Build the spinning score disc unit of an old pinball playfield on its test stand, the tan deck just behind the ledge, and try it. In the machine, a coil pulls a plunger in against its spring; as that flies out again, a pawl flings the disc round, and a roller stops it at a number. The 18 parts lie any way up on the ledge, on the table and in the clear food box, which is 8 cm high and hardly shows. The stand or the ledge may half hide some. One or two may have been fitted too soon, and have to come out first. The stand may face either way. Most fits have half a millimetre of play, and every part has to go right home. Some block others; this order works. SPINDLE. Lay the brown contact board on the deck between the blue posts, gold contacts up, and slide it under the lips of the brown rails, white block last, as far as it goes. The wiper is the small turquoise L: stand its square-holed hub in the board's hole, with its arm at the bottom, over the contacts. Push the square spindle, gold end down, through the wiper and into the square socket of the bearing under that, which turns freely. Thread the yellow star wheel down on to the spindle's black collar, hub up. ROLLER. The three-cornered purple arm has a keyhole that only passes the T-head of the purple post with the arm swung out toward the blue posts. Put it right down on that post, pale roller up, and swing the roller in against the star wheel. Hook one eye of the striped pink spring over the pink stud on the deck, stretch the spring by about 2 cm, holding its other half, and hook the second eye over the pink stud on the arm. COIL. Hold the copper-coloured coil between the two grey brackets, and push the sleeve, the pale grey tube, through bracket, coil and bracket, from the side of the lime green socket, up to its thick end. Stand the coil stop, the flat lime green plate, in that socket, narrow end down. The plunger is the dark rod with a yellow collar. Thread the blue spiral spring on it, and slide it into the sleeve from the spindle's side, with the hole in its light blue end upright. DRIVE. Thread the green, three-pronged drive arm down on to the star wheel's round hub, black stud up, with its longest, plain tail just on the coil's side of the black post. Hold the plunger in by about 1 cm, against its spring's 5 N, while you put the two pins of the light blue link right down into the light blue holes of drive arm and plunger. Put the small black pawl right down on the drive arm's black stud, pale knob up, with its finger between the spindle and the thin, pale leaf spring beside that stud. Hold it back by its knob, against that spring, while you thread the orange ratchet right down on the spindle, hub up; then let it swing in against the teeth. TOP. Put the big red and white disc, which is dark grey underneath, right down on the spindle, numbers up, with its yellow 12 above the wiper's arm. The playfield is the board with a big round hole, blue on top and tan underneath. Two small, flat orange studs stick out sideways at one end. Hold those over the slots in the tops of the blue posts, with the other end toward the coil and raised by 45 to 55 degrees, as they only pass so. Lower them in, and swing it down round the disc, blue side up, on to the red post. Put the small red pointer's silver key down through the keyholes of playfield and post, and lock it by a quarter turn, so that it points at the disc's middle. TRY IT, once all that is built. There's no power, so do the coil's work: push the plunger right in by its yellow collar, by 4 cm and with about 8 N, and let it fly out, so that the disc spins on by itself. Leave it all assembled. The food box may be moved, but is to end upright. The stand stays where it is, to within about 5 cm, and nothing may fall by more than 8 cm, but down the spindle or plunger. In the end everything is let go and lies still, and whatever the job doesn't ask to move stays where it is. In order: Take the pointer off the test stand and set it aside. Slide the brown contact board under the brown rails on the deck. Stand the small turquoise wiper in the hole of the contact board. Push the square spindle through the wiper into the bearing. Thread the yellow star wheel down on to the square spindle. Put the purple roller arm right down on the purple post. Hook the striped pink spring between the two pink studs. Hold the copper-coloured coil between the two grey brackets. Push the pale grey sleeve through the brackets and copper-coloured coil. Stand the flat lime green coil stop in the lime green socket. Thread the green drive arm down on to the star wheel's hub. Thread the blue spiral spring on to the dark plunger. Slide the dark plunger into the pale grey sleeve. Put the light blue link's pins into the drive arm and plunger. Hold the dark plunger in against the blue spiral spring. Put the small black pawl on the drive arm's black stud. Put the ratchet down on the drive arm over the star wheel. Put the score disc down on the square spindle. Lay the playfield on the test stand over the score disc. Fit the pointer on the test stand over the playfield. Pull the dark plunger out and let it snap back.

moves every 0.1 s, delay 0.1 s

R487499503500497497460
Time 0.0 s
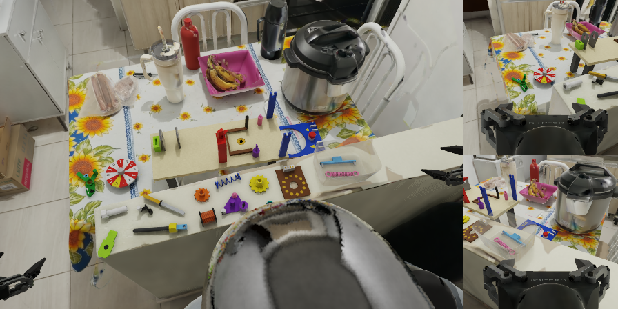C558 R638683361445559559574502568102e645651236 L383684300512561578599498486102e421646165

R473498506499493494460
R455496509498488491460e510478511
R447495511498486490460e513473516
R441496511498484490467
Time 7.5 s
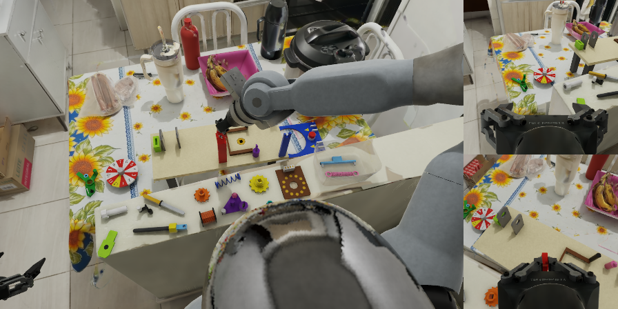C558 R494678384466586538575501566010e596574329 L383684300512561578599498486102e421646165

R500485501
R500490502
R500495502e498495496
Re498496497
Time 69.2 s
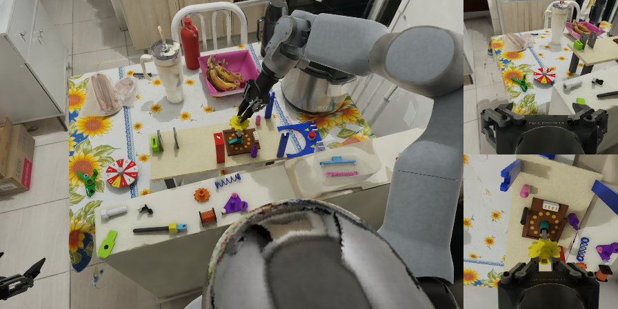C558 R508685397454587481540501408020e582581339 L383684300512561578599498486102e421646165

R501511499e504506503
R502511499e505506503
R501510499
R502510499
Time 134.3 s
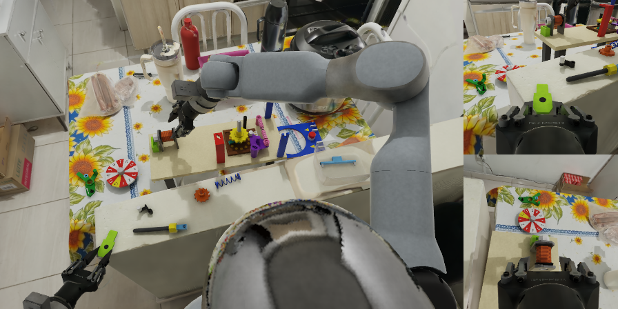C558 R456690392445583513482474595052e573595348 L415717311523551583597499474033e419644166

L500501500500500500468
L500501500500500500468
L500495500
L500490500
L501474500
L502461500
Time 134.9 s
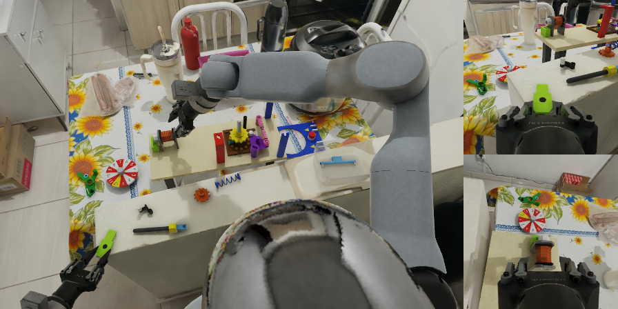C558 R456690392445583513482474595052e573595348 L415714311522551583597499475033e419644165

L502472501
L502489501
L502499500
L501499500
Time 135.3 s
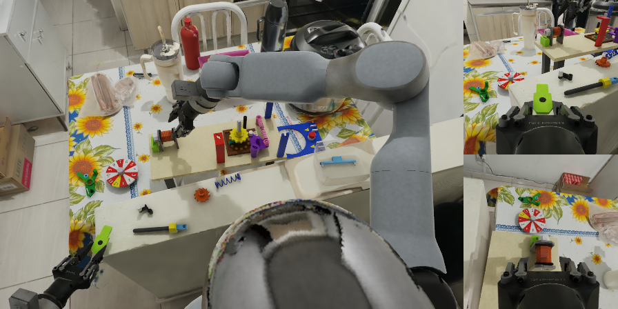C558 R456690392445583513482474595052e573595348 L415706311522551583597499475033e421641164

L502499500
L502499500
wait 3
R511495498500501501500 L502498505500504505490
R522490496500502503500 L503497509501508510490
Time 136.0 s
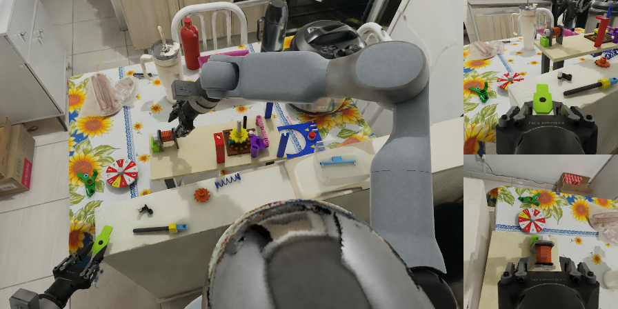C558 R456690392445583513482474595052e575595347 L416706311523551583596500474033e420641164

R537484495501503505500 L505494515502513516490
R544482492501503506500 L507494518502516519490
R548480490501503506500 L509492520502518520490
R547480490501503506500 L508493519502518519490
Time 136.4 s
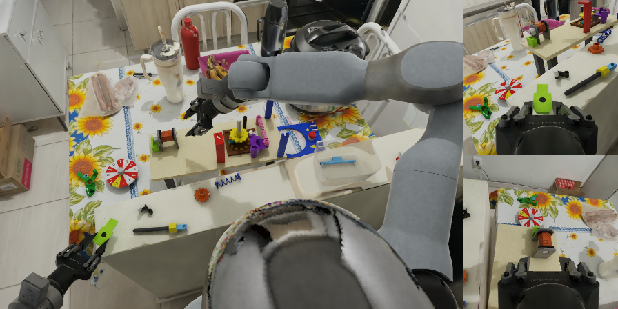C558 R470683390440579516488471595052e591593342 L417704317525556579587522457033e411640170

R547479490501503506500 L508493519503518519490
R547480490501503506500 L507494519503519519490
R541482491501502506500 L506494519503519519490
R534485492501502505500 L505494520503519518490
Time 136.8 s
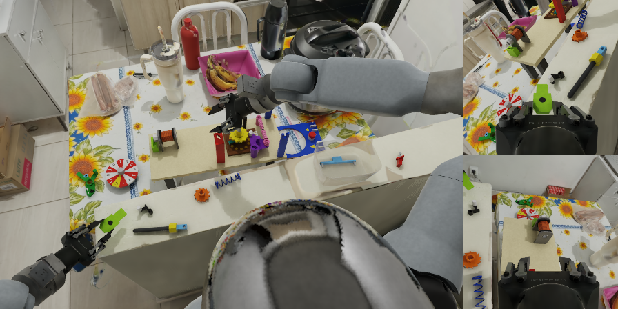C558 R488675387434573519494469595052e612593332 L420702325529561573564545437033e399638179

R524490494500501503500 L506494519504519518490
R516493496500501502500 L504494519504519518490
R508497499 L505494519504519517490
R503499500 L504493521504520516490
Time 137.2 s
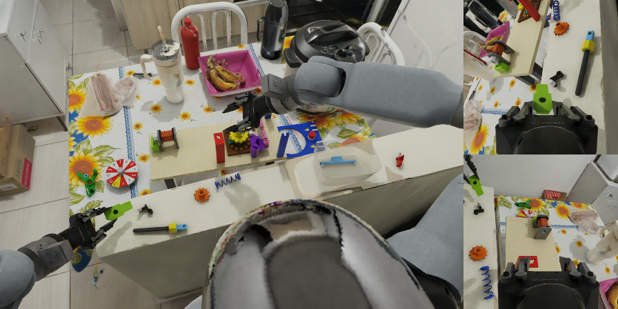C558 R497671385432570521497469595052e623595325 L423700332533566567530560426033e389635191

L504493521504520516490
L503493521505520516490
L504493521505520516490
L503492521505520515490
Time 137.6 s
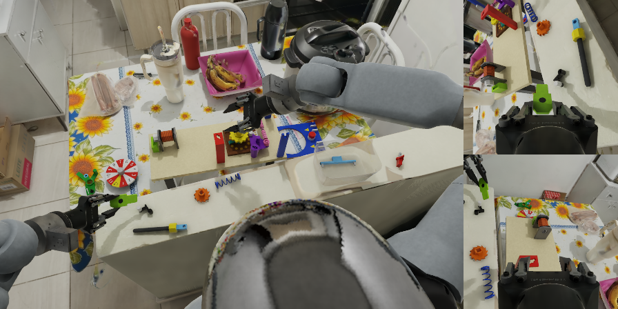C558 R497671385432570521497469595052e623595325 L425698340536572560488567427033e380633206

L504492521506521514490
L503493521506521514490
L503492522506521514490
L503491522506521514490
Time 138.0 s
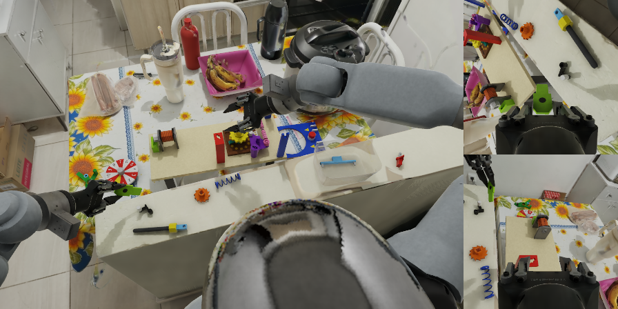C558 R497671385432570521497469595052e623595325 L428696347539575554457566439033e376630218

L503492522506521513490
L503492522506522512490
L503492522506522512490
L503491523507522511490
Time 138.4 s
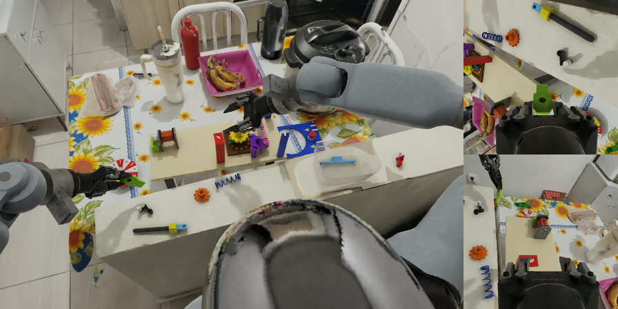C558 R497671385432570521497469595052e623595325 L430694355541579545426558466033e373625233

L504491523507522510490
L503491523507522510490
L502492521507523511490
L496493520507525513490e527411543
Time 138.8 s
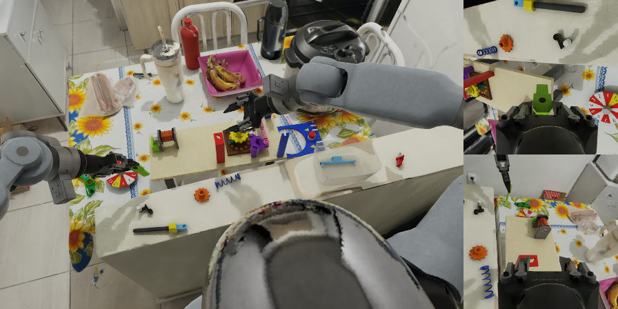C558 R497671385432570521497469595052e623595325 L436691363546580539414551496033e375612247

L491492521507526513490e528431540
L492492522507524512490e523462535
L498493523507522509490
L503493523508523507490
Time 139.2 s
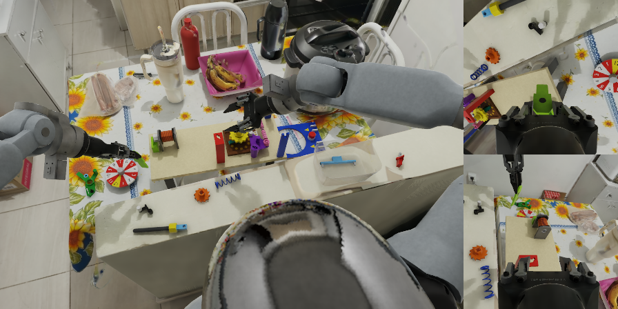C558 R497671385432570521497469595052e623595325 L435689370545584530413535534033e384591263

L503492523508523507490e524479533
L504492523508523507490e529475535
L501492523508524507490
L501493523508523506490
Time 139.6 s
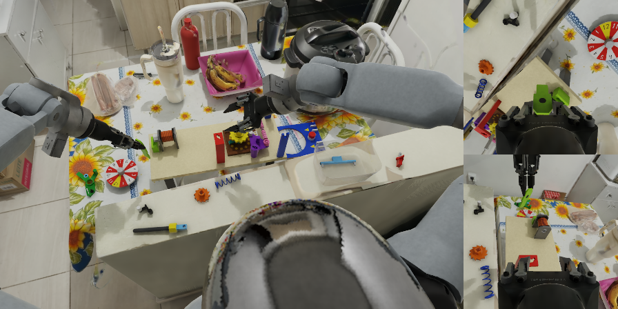C558 R497671385432570521497469595052e623595325 L438686378547585523428522566033e392586276

L502493523508523505490
L505491524508524504490
L503492524508524504490
L503492524509524504490
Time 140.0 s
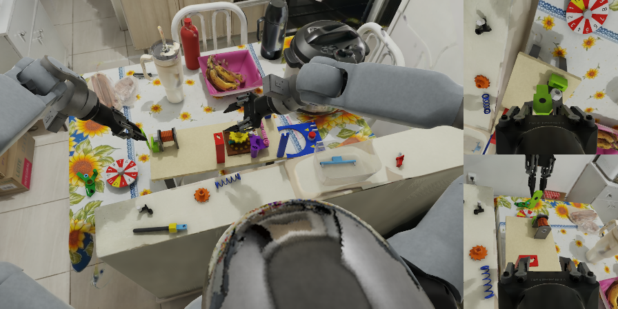C558 R497671385432570521497469595052e623595325 L440684385548586514455511589033e399586287

L503492522508520503490
L503493519507517502490
L501495514505512501490
L501496511503507501490e511501511
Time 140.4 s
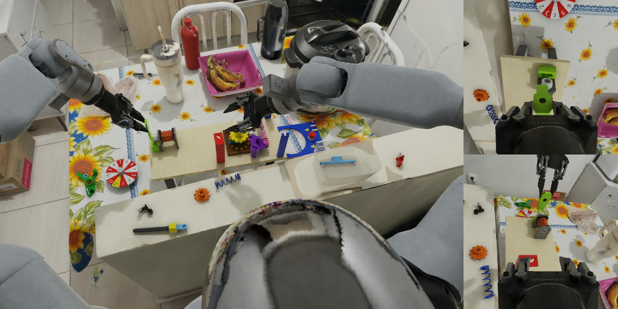C558 R497671385432570521497469595052e623595325 L441682391549587510477502597033e404588295

L500497506502503501490e508498506
L500498503
L499498502
L501497502
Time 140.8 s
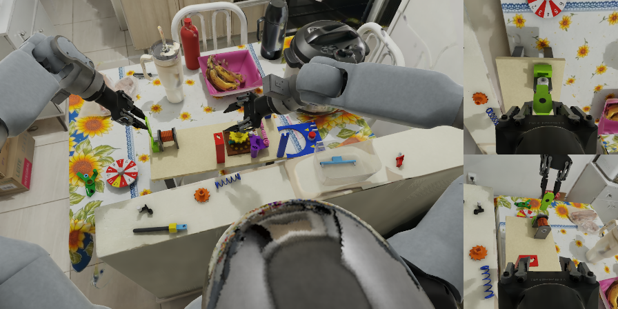C558 R497671385432570521497469595052e623595325 L441682392548587509481500598033e406589298

L501497502
L500497502
hold
hold
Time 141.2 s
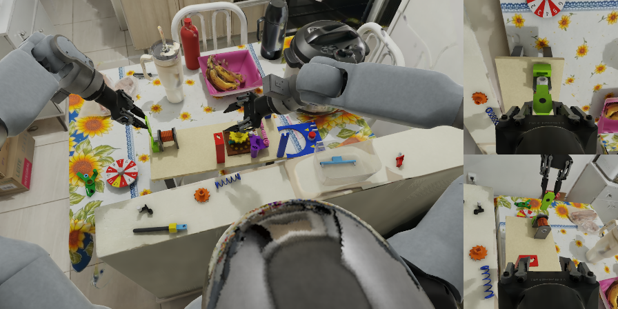C558 R497671385432570521497469595052e623595325 L441681393548587510481500598033e406589298

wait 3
L499504500
L498507499500500499490
L497510499
L497512499
L498512499
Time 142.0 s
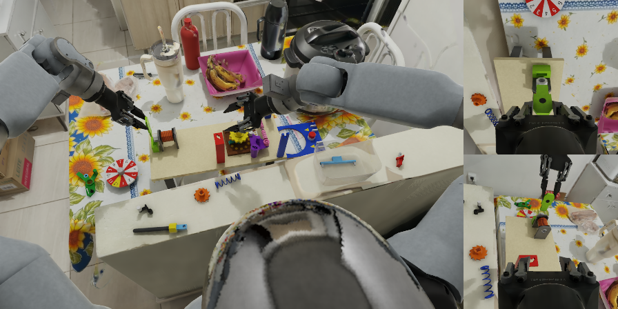C558 R497671385432570521497469595052e623595325 L441683393549587510481499598033e406590298

L498512499
L499512498
L500513498
L500513498
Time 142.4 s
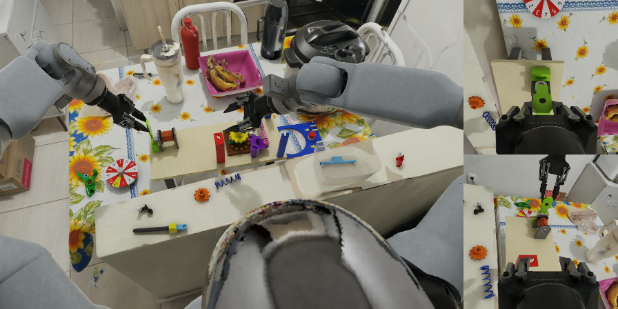C558 R497671385432570521497469595052e623595325 L441687393549587510481499598033e406591299

L500513498
L500513498
L500513498
L500511497
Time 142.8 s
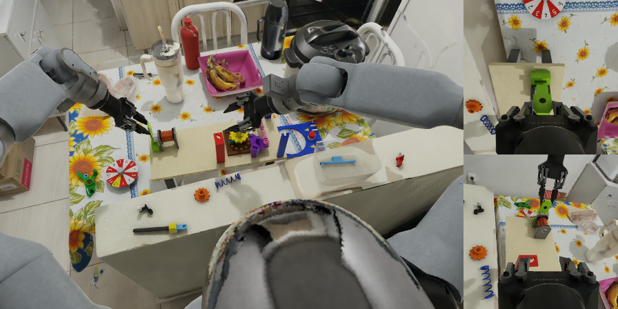C558 R497671385432570521497469595052e623595325 L441690393549587510481499598033e405592299

L500508497
L500506498
L500507498
L500509498
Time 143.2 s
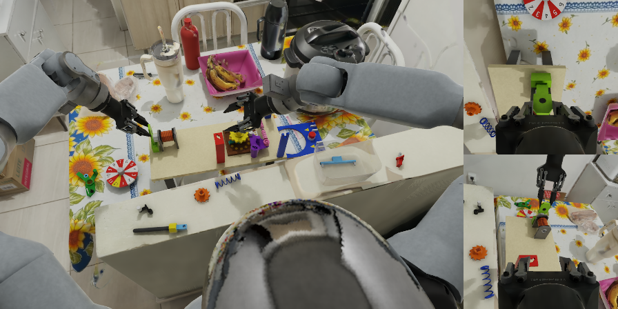C558 R497671385432570521497469595052e623595325 L441693393549587510481499598033e405593300

L500511498
L500512498
L500516498
L500500500
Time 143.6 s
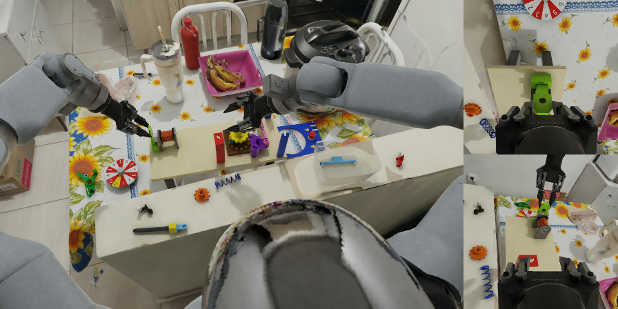C558 R497671385432570521497469595052e623595325 L441693393549586510482499598033e405594300

L500500500500500500490
hold
hold
hold
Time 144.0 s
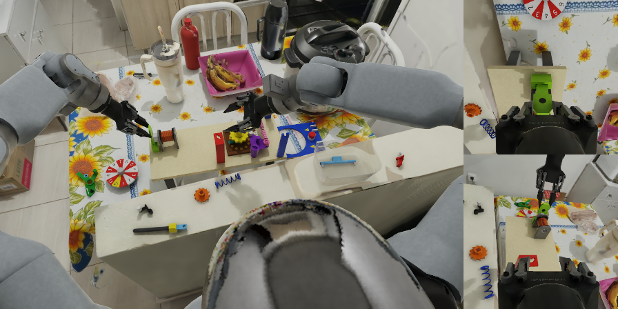C558 R497671385432570521497469595052e623595325 L441693393549587510482499598033e405594300

L499502499500499499490
L498503498499499498490
L499502499
L500502500
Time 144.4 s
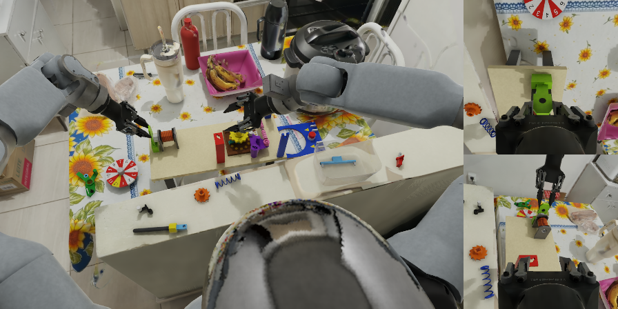C558 R497671385432570521497469595052e623595325 L441694393550586510481500598033e405594300

L501501499
L501502497
L500502497
L498501497
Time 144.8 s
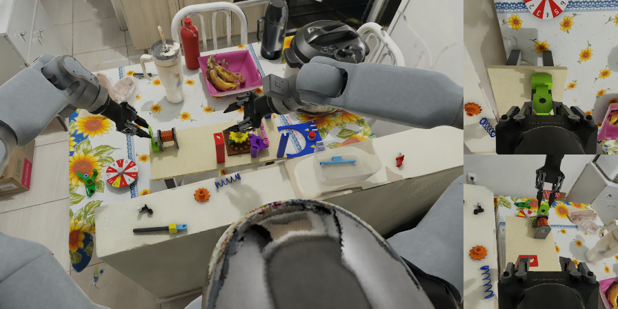C558 R497671385432570521497469595052e623595325 L441694393551586510481500598033e405595300

L497501499
L497500500
L499501501
L501502501
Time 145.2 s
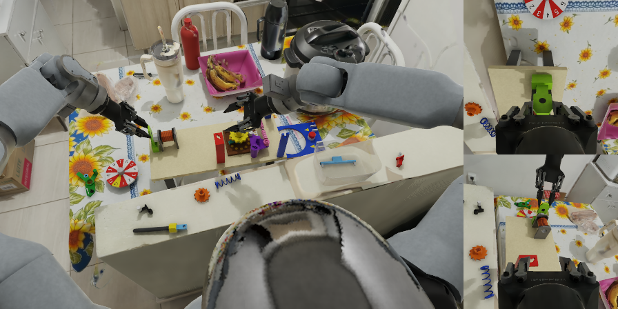C558 R497671385432570521497469595052e623595325 L441694393551586510481500598033e404595300

L501503499
L500502498
L500505499
L500508499
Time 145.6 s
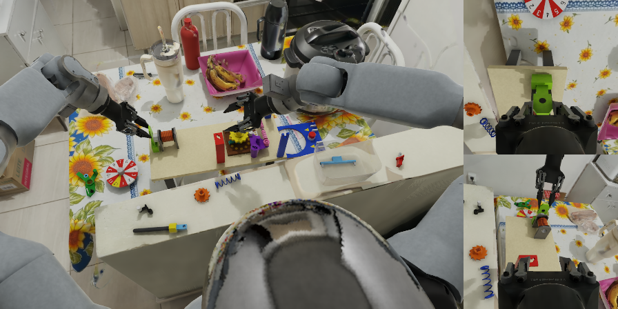C558 R497671385432570521497469595052e623595325 L441694393551586510481500598033e405595300

L500511499
L500512500
L500511500
L500510500
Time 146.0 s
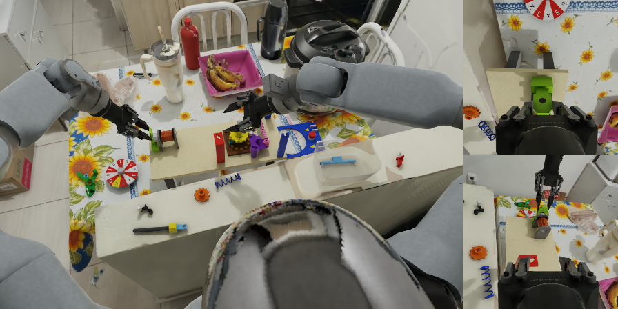C558 R497671385432570521497469595052e623595325 L441697393551586510481500598033e405596301

L499510499
L498510498
L499505499
L500501500
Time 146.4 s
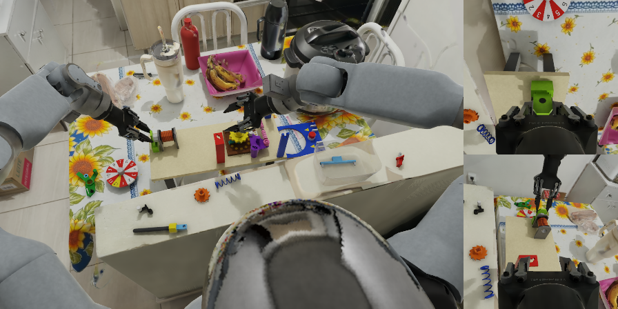C558 R497671385432570521497469595052e623595325 L441700393551586510481500598033e404598301

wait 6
L500501500501500500522
L500501500501500500522
L500501499500500500519
L499499498500500500506
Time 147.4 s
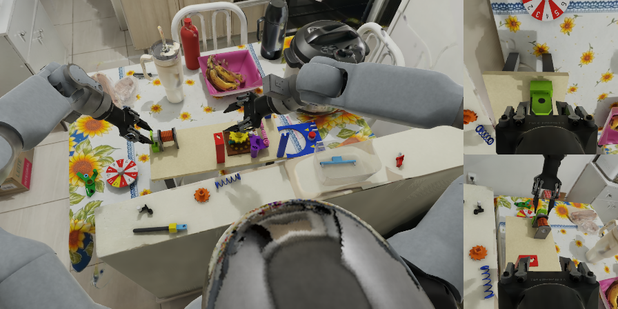C558 R497671385432570521497469595052e623595325 L441700393551586510481500598053e404598301

hold
hold
hold
L497494499
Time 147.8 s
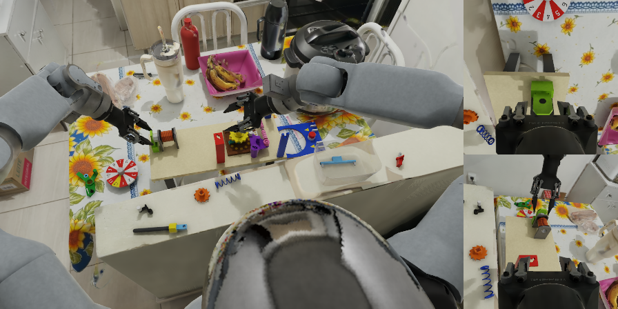C558 R497671385432570521497469595052e623595325 L441700393551586510481499598053e404597301

L493489499
L486478498
L481469498
L482481501503494503480
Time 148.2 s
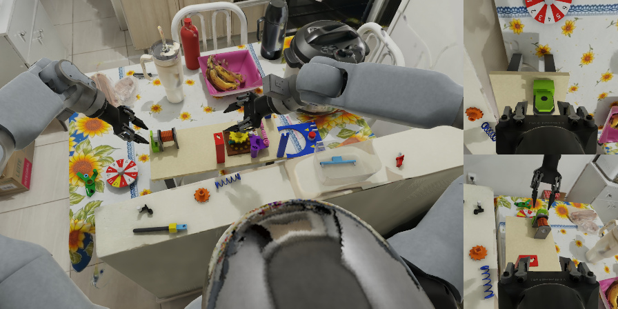C558 R497671385432570521497469595052e623595325 L437692391551586510481500598053e403594297

L486500502506490507480
L489516495504485508485
L489519494504480508495
L487520493503477508500
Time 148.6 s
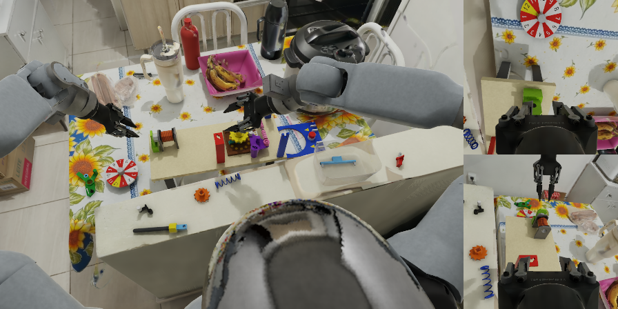C558 R497671385432570521497469595052e623595325 L429694394538589526463489592034e400589291

L488520491503477506500
L487521493503477505500
L486522492503477504500e492501489
L487521494504477502500
